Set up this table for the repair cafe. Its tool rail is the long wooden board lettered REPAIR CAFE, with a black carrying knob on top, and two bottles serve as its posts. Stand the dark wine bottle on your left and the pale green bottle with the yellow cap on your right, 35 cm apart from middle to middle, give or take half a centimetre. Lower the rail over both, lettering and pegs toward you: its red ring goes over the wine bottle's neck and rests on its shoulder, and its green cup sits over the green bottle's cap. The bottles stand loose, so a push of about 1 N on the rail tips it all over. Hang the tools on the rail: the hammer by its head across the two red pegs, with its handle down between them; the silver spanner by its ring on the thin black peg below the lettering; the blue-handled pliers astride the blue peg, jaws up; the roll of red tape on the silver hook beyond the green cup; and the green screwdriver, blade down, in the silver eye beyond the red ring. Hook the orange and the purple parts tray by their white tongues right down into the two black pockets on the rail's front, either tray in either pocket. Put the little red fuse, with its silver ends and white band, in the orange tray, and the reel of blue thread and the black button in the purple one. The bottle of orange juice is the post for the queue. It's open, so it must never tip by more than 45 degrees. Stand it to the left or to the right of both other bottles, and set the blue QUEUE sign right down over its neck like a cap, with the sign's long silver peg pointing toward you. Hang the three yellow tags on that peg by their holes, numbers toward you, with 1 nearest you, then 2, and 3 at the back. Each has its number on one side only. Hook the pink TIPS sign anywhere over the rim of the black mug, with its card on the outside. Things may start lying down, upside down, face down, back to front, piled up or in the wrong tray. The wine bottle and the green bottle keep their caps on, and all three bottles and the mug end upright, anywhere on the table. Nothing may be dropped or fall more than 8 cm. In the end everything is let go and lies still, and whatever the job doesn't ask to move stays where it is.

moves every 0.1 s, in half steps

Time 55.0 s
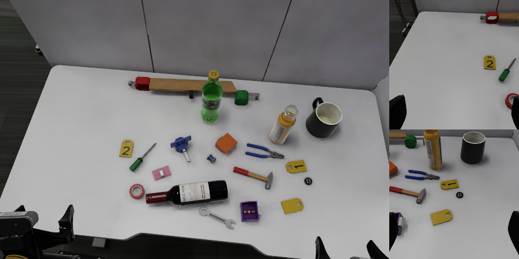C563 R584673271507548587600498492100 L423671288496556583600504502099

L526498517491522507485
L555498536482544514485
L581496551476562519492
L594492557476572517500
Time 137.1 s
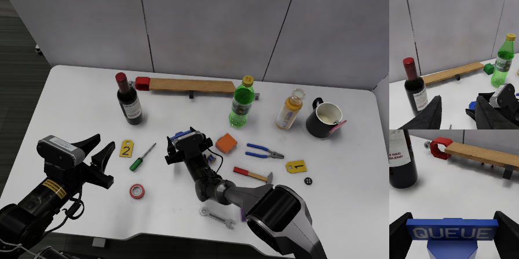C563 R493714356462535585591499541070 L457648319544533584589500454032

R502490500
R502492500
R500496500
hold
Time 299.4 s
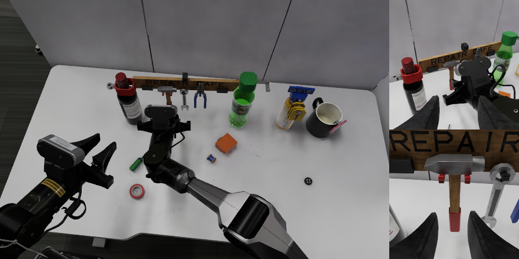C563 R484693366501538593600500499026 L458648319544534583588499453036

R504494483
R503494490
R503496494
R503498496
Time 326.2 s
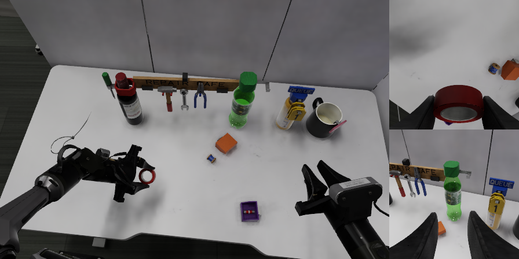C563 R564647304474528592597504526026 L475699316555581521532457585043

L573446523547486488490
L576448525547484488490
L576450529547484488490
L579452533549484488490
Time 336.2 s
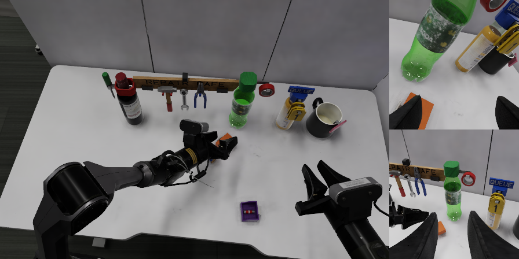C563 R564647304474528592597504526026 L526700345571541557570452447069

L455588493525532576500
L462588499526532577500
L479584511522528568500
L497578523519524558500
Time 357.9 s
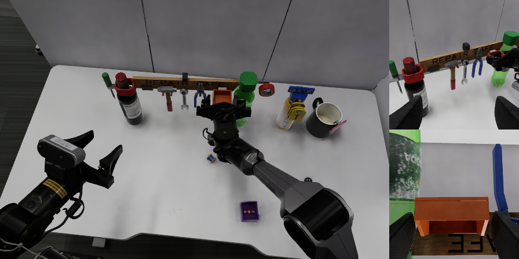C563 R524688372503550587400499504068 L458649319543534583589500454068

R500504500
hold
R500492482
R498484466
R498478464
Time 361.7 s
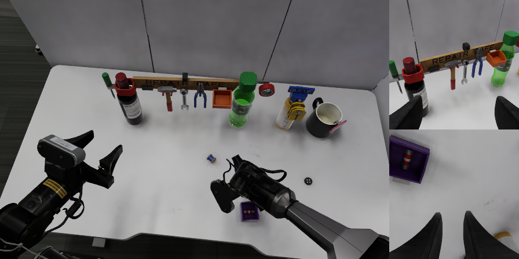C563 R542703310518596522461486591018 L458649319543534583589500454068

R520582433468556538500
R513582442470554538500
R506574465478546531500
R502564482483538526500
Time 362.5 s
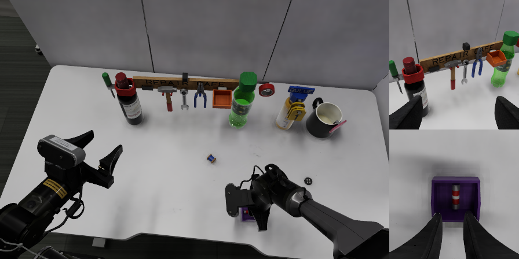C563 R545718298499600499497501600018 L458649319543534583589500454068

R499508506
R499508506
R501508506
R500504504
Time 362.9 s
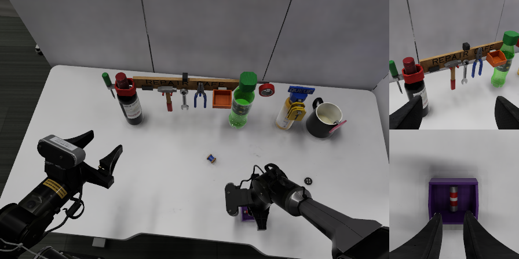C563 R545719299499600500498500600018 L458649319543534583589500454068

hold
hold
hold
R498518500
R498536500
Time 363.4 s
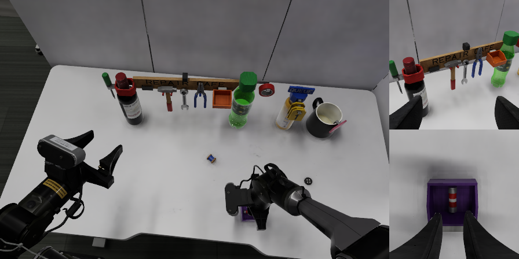C563 R545721299499600499498501600018 L458649319543534583589500454068

R498540500
R498534500
R498526500
R498524502
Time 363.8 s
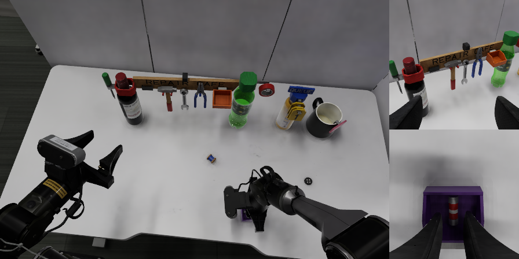C563 R545727299499600499498501600018 L458649319543534583589500454068

R498522502502498502500
R498522502
R498522500
R498522500
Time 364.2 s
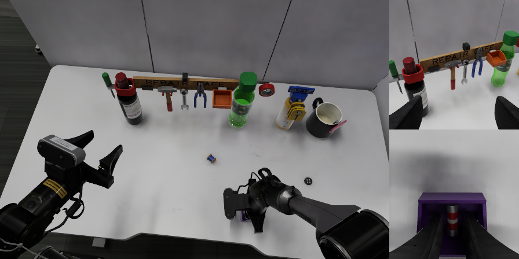C563 R545731299498600500498500600018 L458649319543534583589500454068

R500514500
R500508500
hold
hold
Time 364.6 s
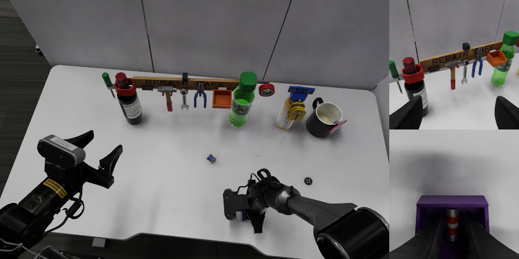C563 R545732299498600500498500600018 L458649319543534583589500454068

R500502500500500500482
R500502500500500500482
R500502502500500500493
R500502502500500500493
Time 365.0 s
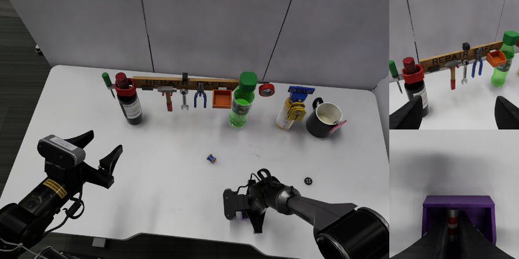C563 R545732299498600500498500600008 L458649319543534583589500454068

R500502502500500500493
R500494500
R500486500
R500480500
R500474500
R500466500
R498462500
R498442502
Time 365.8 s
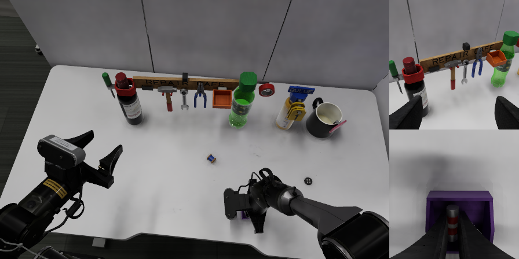C563 R545729299498600500498500600008 L458649319543534583589500454068

R496422502
R498434500
R498458498
R498478496
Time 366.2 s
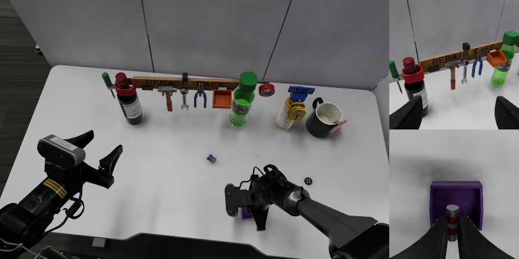C563 R545722299498600500498500600008 L458649319543534583589500454068

R498482498
R496482500
R496484500
R496486500
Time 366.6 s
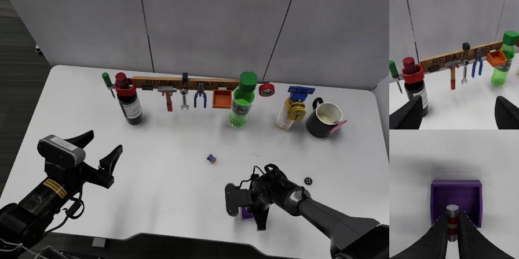C563 R545720299498600500498500600008 L458649319543534583589500454068

R498492500
R498496500
hold
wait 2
R497466508504500502493
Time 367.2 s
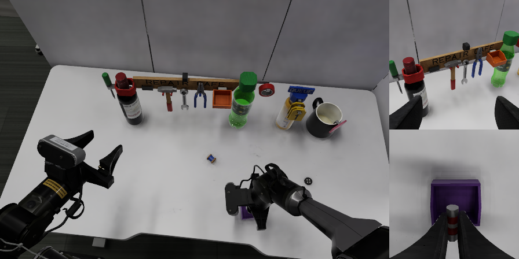C563 R545719300498600500498500600008 L458649319543534583589500454068

R494432517506502503493
R487406542513502505493
R481398563515504506493
R478402581519504506493
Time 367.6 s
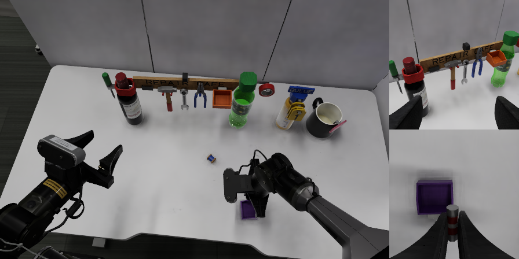C563 R541704308494599508499492600008 L458649319543534583589500454068

R475410594519506506493
R476420602519506506493
R477432608519506506493
R477440612519506506493
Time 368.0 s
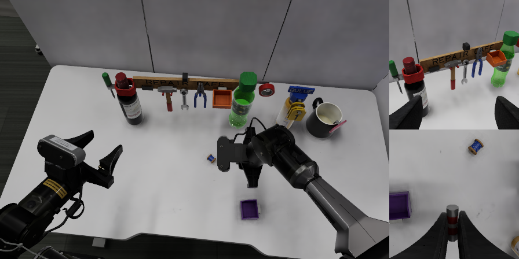C563 R535690322489598519502481598008 L458649319543534583589500454068

R476444618521506506493
R476448622521506506493
R477452624521504506493
R479458625521504506493
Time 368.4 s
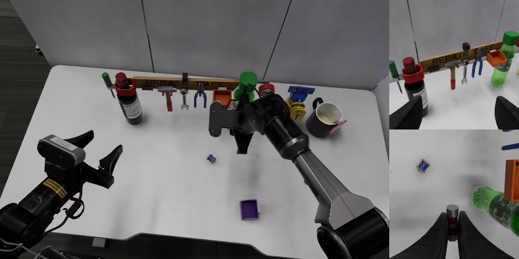C563 R529679345484593532507468595008 L458649319543534583589500454068

R479462627523506505493
R481478623523506505493
R482490617523506505493
R491518590517504504493
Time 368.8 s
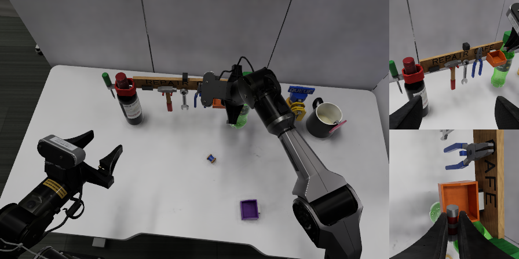C563 R524675364480588544512458590008 L458649319543534583589500454068

R498538565510504503493
R503532540508502499493
R503516528506502499493
R504504518506500499493
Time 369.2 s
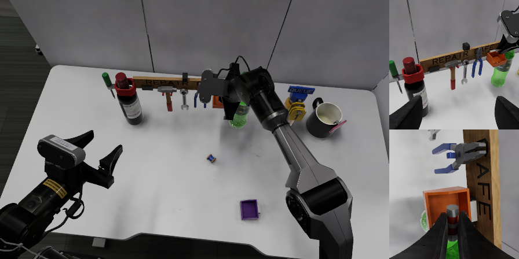C563 R523680369480587545513457589008 L458649319543534583589500454068

R506500515506500499493
R506500513
R506500513
R505502511
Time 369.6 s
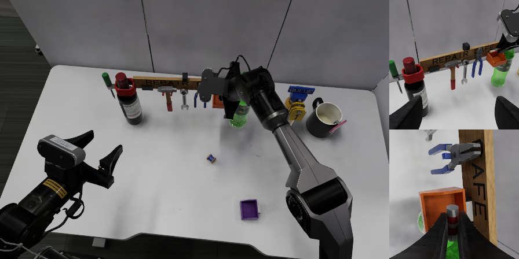C563 R523679370480586547513455588008 L458649319543534583589500454068

R505504507
R502504504
R500504502
R500504500
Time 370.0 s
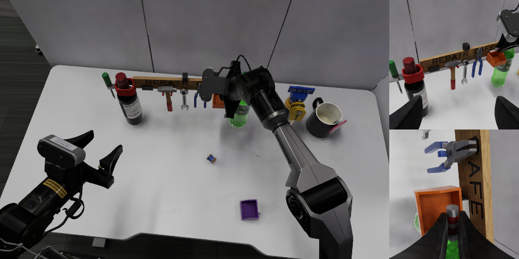C563 R524680371480586547513454588008 L458649319543534583589500454068

hold
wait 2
R500506500
R500514502
R500520502
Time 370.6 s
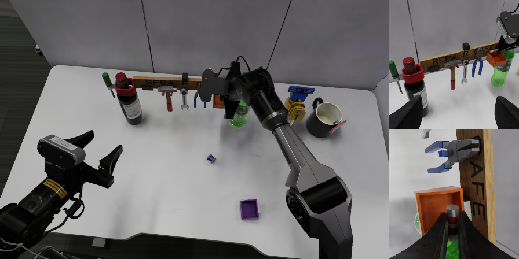C563 R524681371480586547513454588008 L458649319543534583589500454068

R500522502
R500524502
R500524502
R500524502502500500493
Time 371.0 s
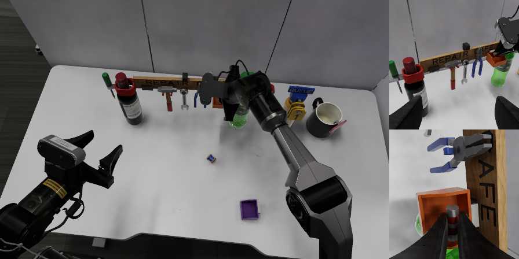C563 R524685371480586547513454588008 L458649319543534583589500454068

R500522502
R500514502
hold
R502498500502500500514
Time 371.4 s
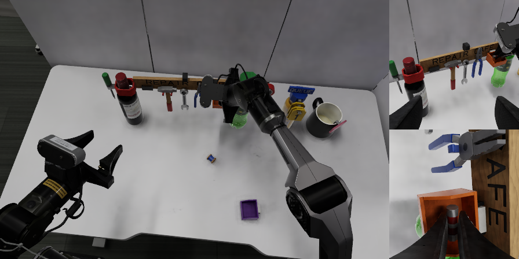C563 R524688372481586548512454588010 L458649319543534583589500454068

R502498498500502500510
R502498498500502500505
R500496498
R500496498
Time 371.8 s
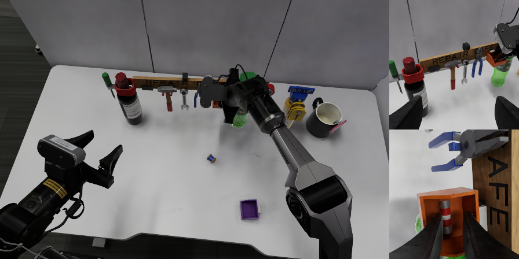C563 R524688372481586548512454588017 L458649319543534583589500454068

R500496498
R499488494
R501480492
R503474488
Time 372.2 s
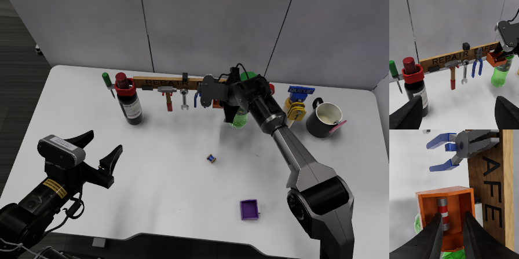C563 R524686371481585549513453587017 L458649319543534583589500454068

R504472485
R504470483
R504468483
R504458481498498500500
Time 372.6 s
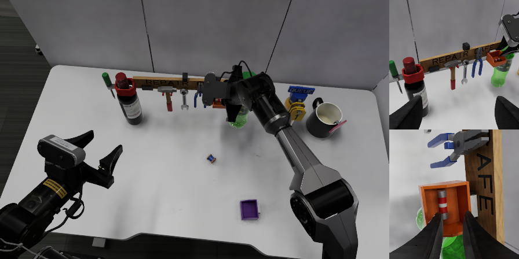C563 R525682370481585549513453587017 L458649319543534583589500454068

R504452479
R502464484
R501480490
R497492494
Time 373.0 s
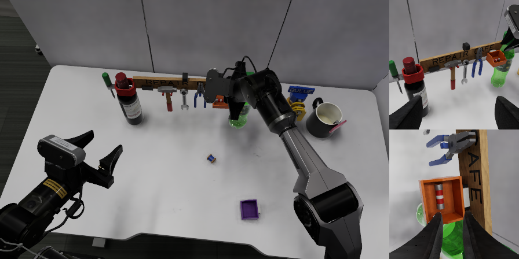C563 R526676368481585549514453587017 L458649319543534583589500454068

R495498495
R496498497
R498498496
R496498497
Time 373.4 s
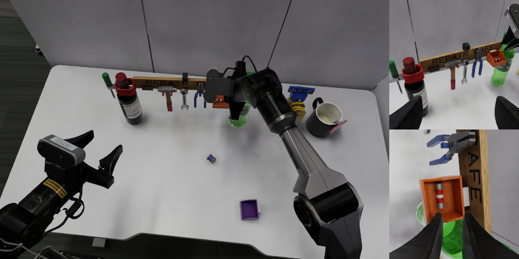C563 R526676368481585549513453587017 L458649319543534583589500454068

R496500497
R496502498
hold
hold
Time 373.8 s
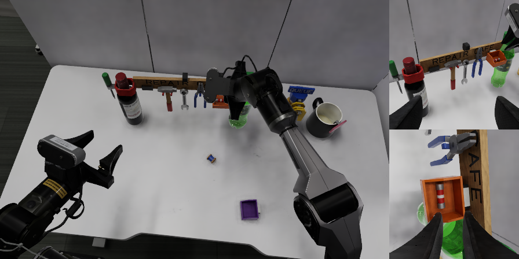C563 R526675368481585548513453587017 L458649319543534583589500454068

R526492481492522503531
R554482461485544508531
R585498439477564511517
R608518430475572511500
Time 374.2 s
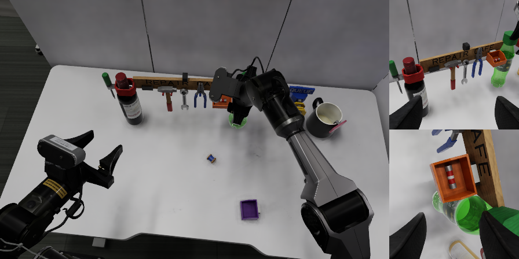C563 R533674360487589544534462586048 L458649319543534583589500454068

R620544429475572511500
R627560432475572511500
R623566437477570511500
R618568441479568511500
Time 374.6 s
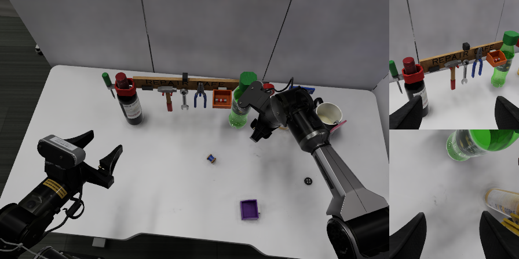C563 R552683347498595532567478571048 L458649319543534583589500454068

R614570442481566510500
R614572442483564510500
R610576442483564510500
R608578443483564510500
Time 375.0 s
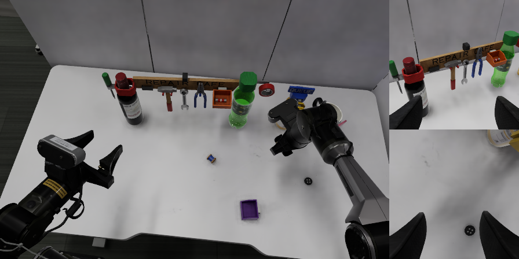C563 R571695337504598520589488544048 L458649319543534583589500454068

R604584443481566510500
R600588444481566510500
R590592449481564510500
R581598454481562510500
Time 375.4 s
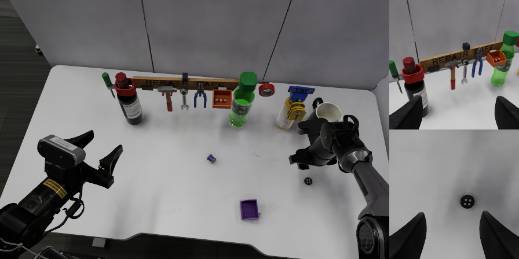C563 R587708327503600507599496510048 L458649319543534583589500454068

R558590467483552510500
R538580477487542508500
R519552488493526505500
R509528493496514502500
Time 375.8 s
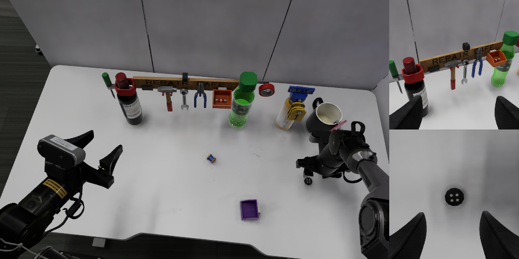C563 R593719324500600500599500489048 L458649319543534583589500454068

R505514495498506500500
R503510496
R503510496
R503510496
R503510496
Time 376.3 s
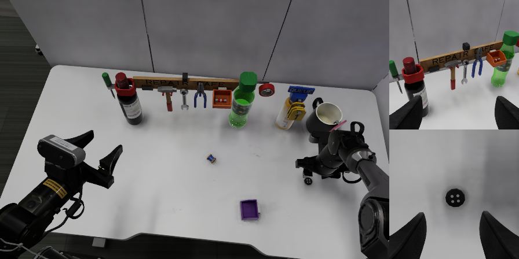C563 R593719324500600499599500488048 L458649319543534583589500454068

R503506496
R502504496
hold
hold
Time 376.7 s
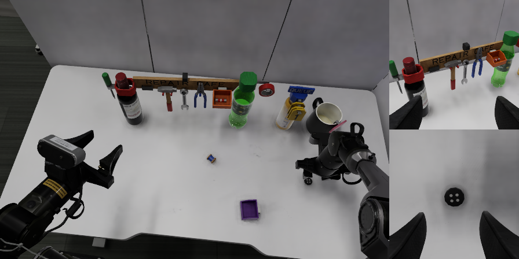C563 R593720323500600499599500487048 L458649319543534583589500454068

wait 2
R502522502
R502544502
R502554502
R502552502
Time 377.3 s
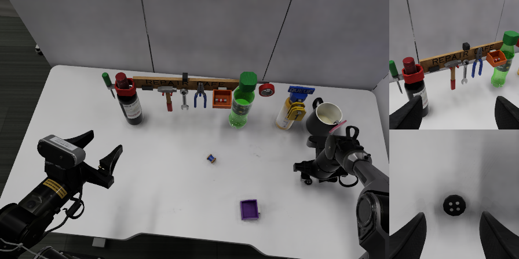C563 R593727323500600499599500487048 L458649319543534583589500454068

R502540502
R502530504
R502524502
R504522502
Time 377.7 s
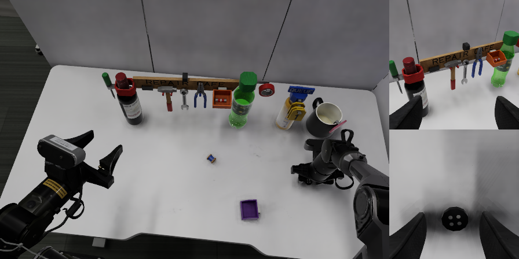C563 R593732323499600499599500487048 L458649319543534583589500454068

R504514500
R502506500
R504506500
R504506500
R504506500
R504506500
R504506500500500498465
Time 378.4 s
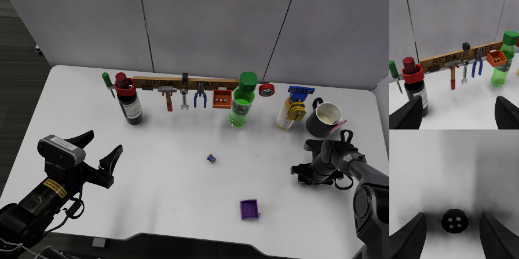C563 R593732324500600499599500487041 L458649319543534583589500454068

R502506500500500498465
R502506498500500500479
R502506496498500500491
R502506496498500500491
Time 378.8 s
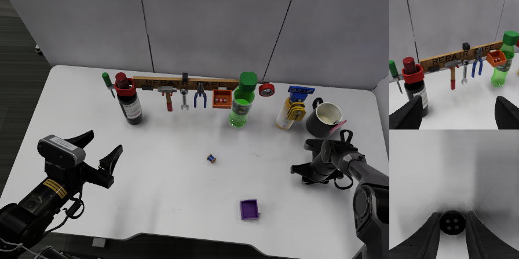C563 R593732324500600500599500486023 L458649319543534583589500454068

R502506496500500500490
R502484496
R500464496
R499442494
R498422496
R496436498
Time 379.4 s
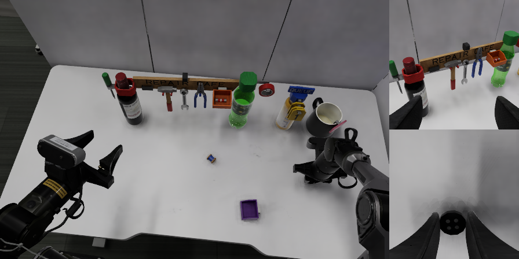C563 R594727323500600500599500486023 L458649319543534583589500454068

R496456502
R496472502
R494478503
R495478505
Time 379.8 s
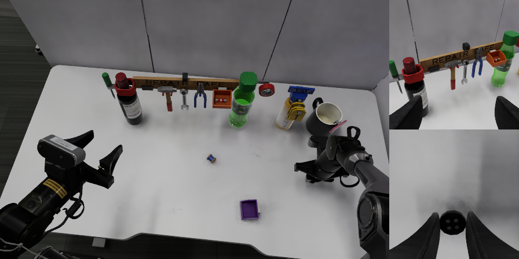C563 R594725323500600499599500486023 L458649319543534583589500454068

R495478505
R497482504
R496490502
R498496502
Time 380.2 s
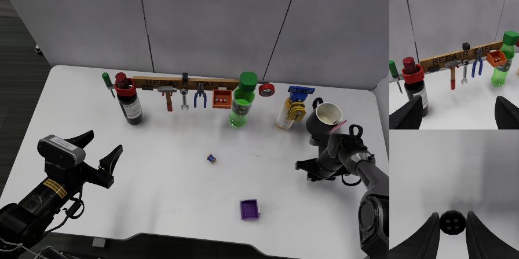C563 R594722323500600500599500486023 L458649319543534583589500454068

R498498500
hold
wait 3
R485474492500490500490
R470450484498480500490
